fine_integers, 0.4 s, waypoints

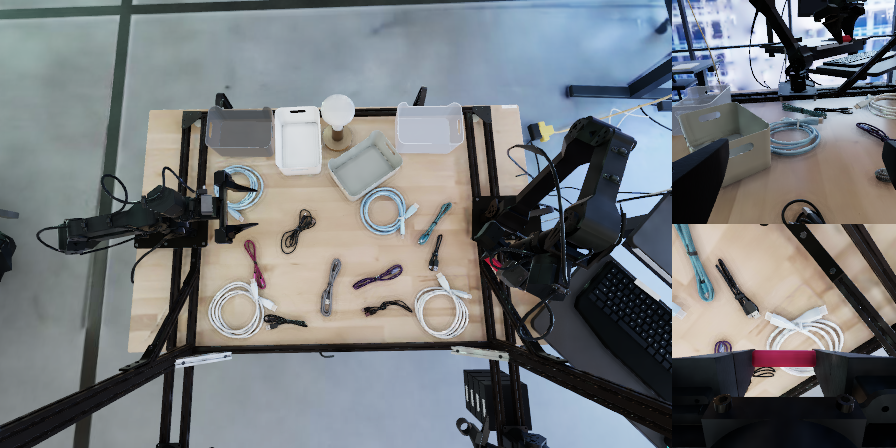R -140 -361 197, -18 20 -96, -71 -70 -1, 50. L 17 216 186, 2 -100 -3, -100 -2 -9, 80. Camera -164 16 924, 18 -1 -98, -2 -100 0
-14016,-36126,19722,-27738,11569,3698,4954,1659,21604,18605,12009,-12857,12787,7980

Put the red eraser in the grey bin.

-9873,-28819,20449,-23635,17224,2183,904,2222,21396,18655,12001,-12874,12763,7980
